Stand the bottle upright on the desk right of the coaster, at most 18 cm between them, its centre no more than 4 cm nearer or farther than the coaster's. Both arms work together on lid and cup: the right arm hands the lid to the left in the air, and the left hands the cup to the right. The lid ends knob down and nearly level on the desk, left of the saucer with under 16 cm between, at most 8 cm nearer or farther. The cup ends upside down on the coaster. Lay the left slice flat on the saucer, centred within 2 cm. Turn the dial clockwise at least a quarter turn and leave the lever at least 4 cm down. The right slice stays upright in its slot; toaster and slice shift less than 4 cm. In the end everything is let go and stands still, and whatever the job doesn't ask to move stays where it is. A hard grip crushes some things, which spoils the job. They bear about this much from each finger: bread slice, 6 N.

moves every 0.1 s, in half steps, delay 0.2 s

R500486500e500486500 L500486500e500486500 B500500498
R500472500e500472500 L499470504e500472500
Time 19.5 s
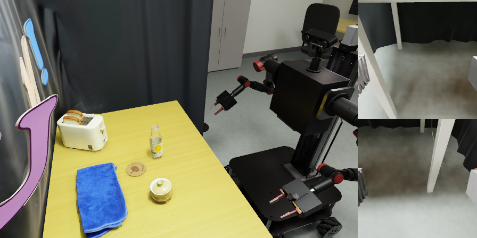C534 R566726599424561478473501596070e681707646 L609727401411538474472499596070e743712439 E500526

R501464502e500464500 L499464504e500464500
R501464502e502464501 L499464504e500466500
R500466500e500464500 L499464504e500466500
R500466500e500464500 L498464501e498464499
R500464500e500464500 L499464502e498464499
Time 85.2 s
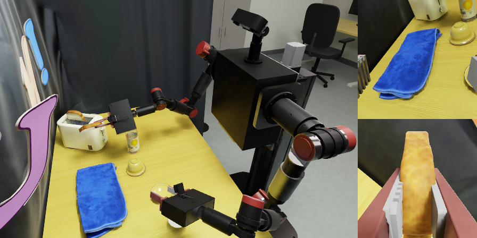C534 R418655455407513465469422554013e524679529 L488661375428527564568540561069e585682365 E500557

R607536438524460518500
R608536441524460518500e502504568
R608536441522458517500
R609536439522458517500
R609536439524460518500
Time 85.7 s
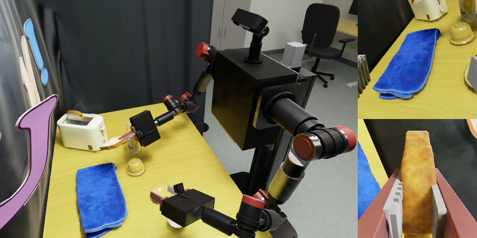C534 R448664437426510434468408522013e525682548 L488661375428527564568540561069e585682365 E500557

R606532440524460518500
R606532440522458517500
R609534439522458517500
R606536440524460518500
R581564454528468511500
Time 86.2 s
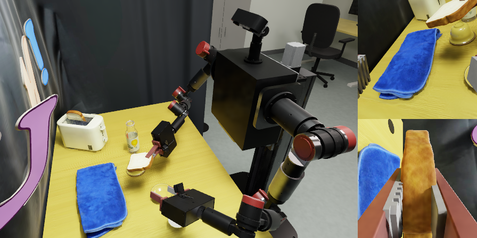C534 R475673422451516414480402493013e515679555 L488661375428527564568540561069e585682365 E500557

R560590468531478501500e483494472
R527578485524490497500e513508479
R507564496517498493500
R500534500509500497500
R502506501e509504499
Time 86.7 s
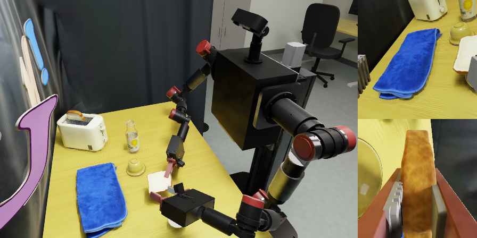C534 R491691413469535411489406467013e508676550 L488661375428527564568540561069e585682365 E500557

Re510504501
hold
hold
hold
R502512499
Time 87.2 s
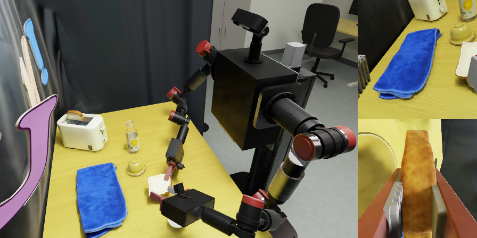C534 R491694414469538413488407464013e509676550 L488661375428527564568540561069e585682365 E500557

R503524497
R502526499
R502520501e537516503
R500510500500500500535e533514502
R502504499499500498535
R500500500500500500525
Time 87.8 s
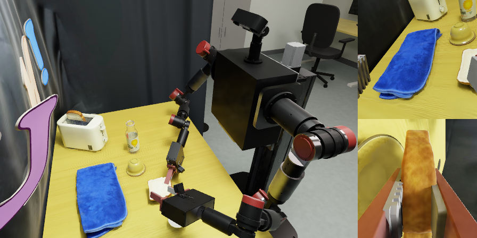C534 R492700414470538413488408464023e513678550 L488661375428527564568540561069e585682365 E500557

R500500500500500500513
R500500500
hold
hold
hold
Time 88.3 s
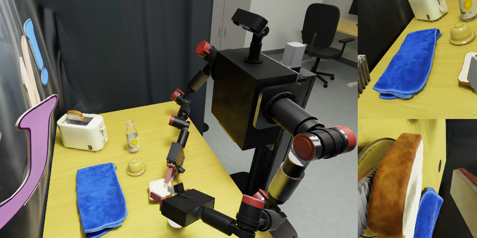C534 R492700413470538412488407464048e515679551 L488661375428527564568540561069e585682365 E500557

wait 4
R505500516
R511500533
R511500539
R511502539e534508538
R505476533493504488500e537508530
R500450527487510475500
R492420520479514464500
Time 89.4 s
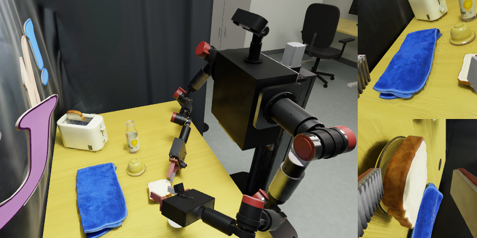C534 R495697422471537412484407467048e519680558 L488661375428527564568540561069e585682365 E500557

R484400518474518456500
R476402524474520454500
R470406529475520453500
R461420538477522451500
R452430546479524452500
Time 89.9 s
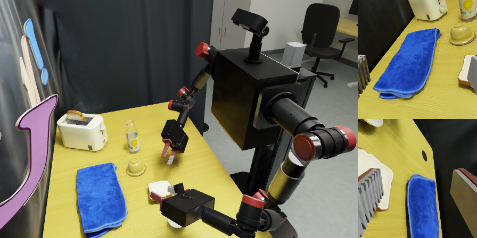C534 R490675428469529410449415490048e524681560 L488661375428527564568540561069e585682365 E500557

R443444558484526451500
R434454566486526452500
R428458572487526452500
R425460575487526452500
R417464581488526459495
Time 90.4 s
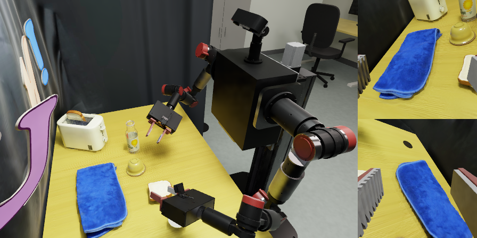C534 R475659443461531413416449520048e526681558 L488661375428527564568540561069e585682365 E500557

R414470584486524462495
R410482588487520473495
R413490586489516482500
R410496590489516488500
R410500590490514493500
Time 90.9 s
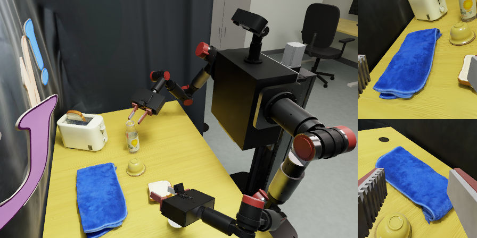C534 R452651465454535418411484543042e519678560 L488661375428527564568540561069e585682365 E500557

R412504588490512493500
R410502590490514493500
R413514586490514493500
R415526585490512493500
R443564556494508494500
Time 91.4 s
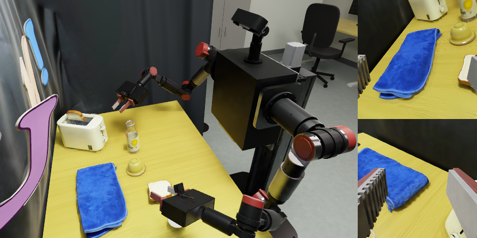C534 R427652489446531421417495555041e518675569 L488661375428527564568540561069e585682365 E500557

R470598529
R491590510
R499564502e531516480
R502532501e517510484
R502506499
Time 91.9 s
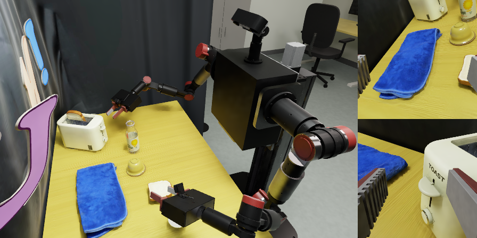C534 R416672500443529423419499559041e522677570 L488661375428527564568540561069e585682365 E500557

hold
hold
hold
R490502491500502500495
R481502482500502500495
R478502477500502500490
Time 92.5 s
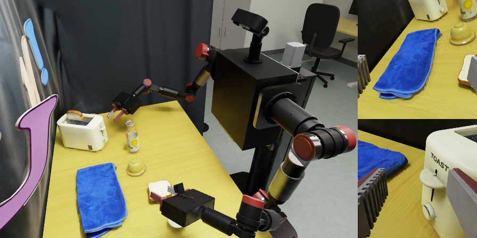C534 R416673500443530423420500560039e523677568 L488661375428527564568540561069e585682365 E500557

R478502477500502500490
R478502477500502500490
R477502478500502500490
R480512483500500500490
R483522487500500500490
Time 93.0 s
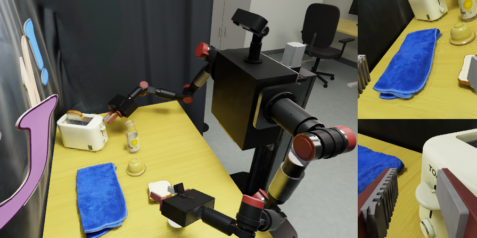C534 R410674494441530425421500561023e519678563 L488661375428527564568540561069e585682365 E500557

R492532493500502500490
R499540498500500500492
R500544500498500499494
R500544500498500499495
R502540499500500500495
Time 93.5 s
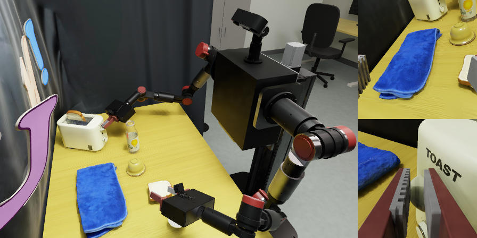C534 R407681492441529425421499562007e519678560 L488661375428527564568540561069e585682365 E500557

R501532498
R500526500
R500522500
R500512500
R500504500500500500505
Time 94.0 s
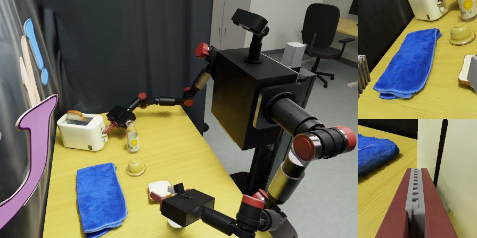C534 R407691492441529424421500561000e521679558 L488661375428527564568540561069e585682365 E500557

hold
hold
hold
R512484508
R524468518
R535456542500500500540
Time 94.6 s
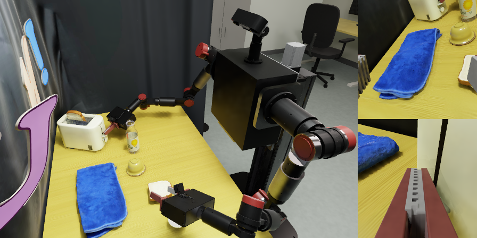C534 R408691492441529424421500562000e522679559 L488661375428527564568540561069e585682365 E500557

R545452564500500500540
R548458575502500501540
R546464575500500500540
R536474559500500500537
R524482543500500500525
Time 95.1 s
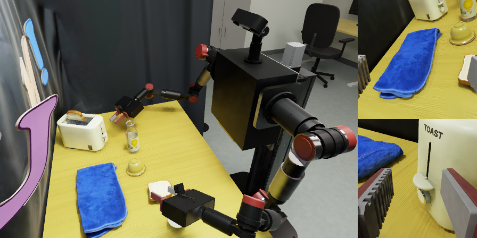C534 R420679508441528424421500562045e530678570 L488661375428527564568540561069e585682365 E500557

R513490521500500500512
R503498503
hold
hold
hold
